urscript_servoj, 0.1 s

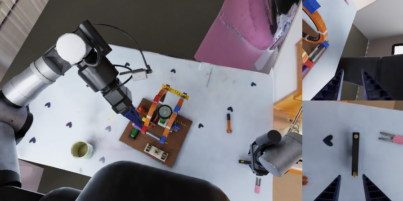R joints -67 -84 94 -108 -69 51 43, 298 -392 82, 7 -19 -98, -99 -15 -4, 38. L joints -54 54 -30 -95 120 90 95, 290 57 328, -38 -72 -58, -62 -27 74, 34. Camera 140 -12 915, 36 8 -93, 23 -97 0
servoj([-1.1699, -1.4720, 1.6486, -1.8826, -1.2020, 0.8899, 0.7495]) # right
rq_move(162) # right
servoj([-0.9431, 0.9445, -0.5265, -1.6523, 2.0951, 1.5758, 1.6605]) # left
rq_move(172) # left

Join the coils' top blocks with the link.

servoj([-1.1746, -1.4621, 1.6471, -1.8724, -1.1991, 0.9225, 0.7685]) # right
servoj([-0.9664, 0.9231, -0.5293, -1.6397, 2.0939, 1.5924, 1.6935]) # left
